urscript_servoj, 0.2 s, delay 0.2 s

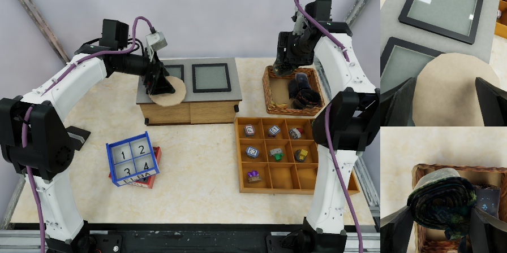R joints -3 138 137 -50 0 -1, 593 -342 139, 63 -3 -77, -5 -100 0, 64. L joints -12 120 105 -33 54 33, 471 76 184, 21 -88 -44, -94 -30 15, 79. Camera -5 -5 709, 50 2 -87, 0 -100 -2
servoj([-0.0539, 2.4001, 2.3970, -0.8691, -0.0060, -0.0126]) # right
rq_move(69) # right
servoj([-0.2012, 2.0896, 1.8308, -0.5827, 0.9425, 0.5801]) # left
rq_move(22) # left

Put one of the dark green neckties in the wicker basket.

servoj([-0.0662, 2.4639, 2.3704, -0.8531, -0.0156, -0.0317]) # right
rq_move(188) # right
servoj([-0.1979, 2.1427, 2.0856, -0.8172, 0.9402, 0.5793]) # left
rq_move(20) # left
